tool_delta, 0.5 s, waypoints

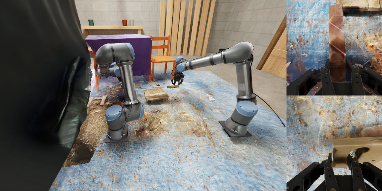R 377 611 1147, 2 100 -8, -100 2 -2, 39. L -197 661 1209, 38 92 7, 17 1 -99, 42. Camera 780, 0 54 84, 100 0 0

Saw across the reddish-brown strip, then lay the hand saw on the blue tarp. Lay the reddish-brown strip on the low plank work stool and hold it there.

R499498499499501500461 L502501497500500500459
